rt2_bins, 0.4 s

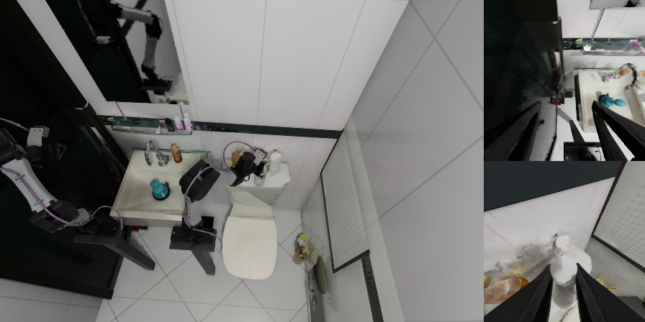R 376 -542 244, 69 -58 -43, -64 -77 1, 28. L 217 324 494, 74 0 -67, 0 -100 0, 72. Camera -338 -482 1302, 56 4 -83, 7 -100 0

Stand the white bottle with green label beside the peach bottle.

0 128 128 129 127 127 128 255 128 128 128 128 128 128 52
